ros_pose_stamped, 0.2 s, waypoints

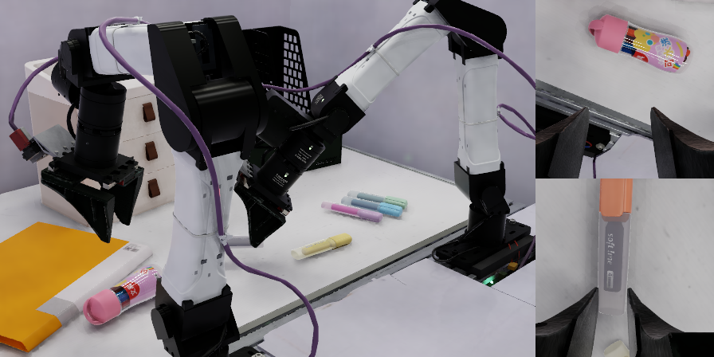R 233 28 49, 41 49 -77, 78 -63 1, 23. L 229 289 152, 20 11 -97, 50 -87 0, 52. Camera -589 723 580, 69 -62 -37, -66 -75 0
right_pose: {position: {x: 0.2334, y: 0.0276, z: 0.0493}, orientation: {x: -0.850, y: -0.405, z: -0.306, w: 0.142}}
right_gripper: {position: 0.0233}
left_pose: {position: {x: 0.2292, y: 0.2889, z: 0.1524}, orientation: {x: -0.959, y: -0.258, z: -0.110, w: 0.027}}
left_gripper: {position: 0.0525}

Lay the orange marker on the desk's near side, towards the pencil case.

right_pose: {position: {x: 0.2244, y: 0.0277, z: 0.0370}, orientation: {x: -0.853, y: -0.389, z: -0.323, w: 0.128}}
right_gripper: {position: 0.0000}
left_pose: {position: {x: 0.2291, y: 0.2890, z: 0.1523}, orientation: {x: -0.959, y: -0.259, z: -0.110, w: 0.027}}
left_gripper: {position: 0.0520}
